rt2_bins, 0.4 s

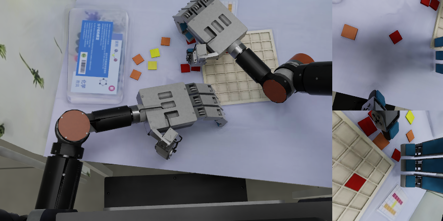R 541 -50 28, 13 6 -99, -99 -10 -13, 18, tips -101 -69 134, -90 -98 126, -65 -114 123, -39 -129 119. L 270 -2 34, -13 15 -98, 70 -69 -20, 141, tips -105 37 147, -155 201 129, -125 218 128, -93 232 128. Camera 85 36 907, 28 -1 -96, -4 -100 0

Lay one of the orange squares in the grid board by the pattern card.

0 128 119 132 128 128 128 219 128 128 128 128 128 128 128 128 128 128 128 128 128 128 128 128 128 128 6 128 128 128 128 128 128 128 128 128 128 128 128
